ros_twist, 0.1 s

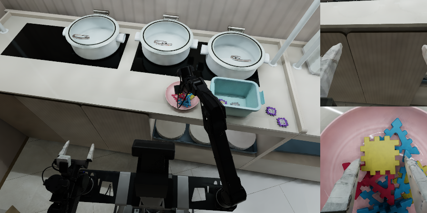R 523 -105 38, 52 17 -84, 27 -96 -3, 56. L 134 330 112, 100 -1 -6, -1 -100 -6, 99. Camera -120 -27 894, 52 3 -85, 8 -100 1

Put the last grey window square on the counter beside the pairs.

right_twist: {linear: {x: -0.063, y: -0.039, z: 0.174}, angular: {x: 0.14, y: -0.09, z: -0.10}}
right_gripper: {position: 0.056}
left_twist: {linear: {x: 0.000, y: 0.000, z: 0.000}, angular: {x: 0.00, y: 0.00, z: 0.00}}
left_gripper: {position: 0.099}
